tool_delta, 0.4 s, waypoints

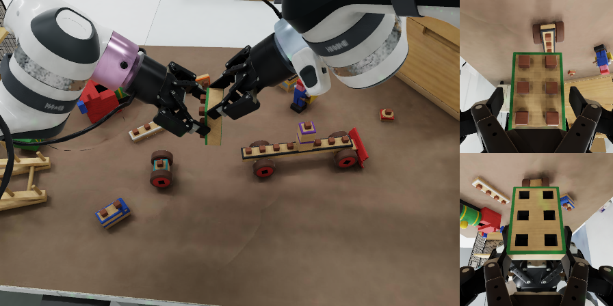R -47 459 478, -76 65 2, -3 0 -100, 64. L -59 498 478, 75 66 -3, 3 0 100, 84. Camera 703, -3 79 61, 100 4 0

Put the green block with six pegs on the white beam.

R500500500500500500460 L502499501499500502499
